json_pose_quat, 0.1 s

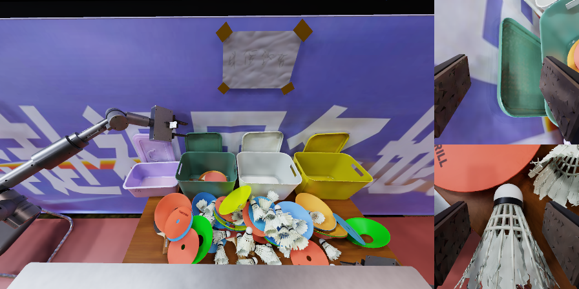R 238 -492 37, 38 38 -85, 71 -70 1, 55. L 711 174 402, 51 -67 -53, -72 -1 -69, 52. Base. Camera 78 0 793, 79 1 -61, 1 -100 -1
{"right": {"position": [0.238, -0.492, 0.037], "rotation": [0.105, -0.886, -0.372, -0.257], "gripper": 0.055}, "left": {"position": [0.711, 0.174, 0.402], "rotation": [0.009, -0.518, 0.705, -0.485], "gripper": 0.052}, "base": [0.000, 0.000, 0.000]}

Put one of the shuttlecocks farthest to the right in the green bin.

{"right": {"position": [0.236, -0.492, 0.026], "rotation": [0.107, -0.885, -0.374, -0.257], "gripper": 0.026}}
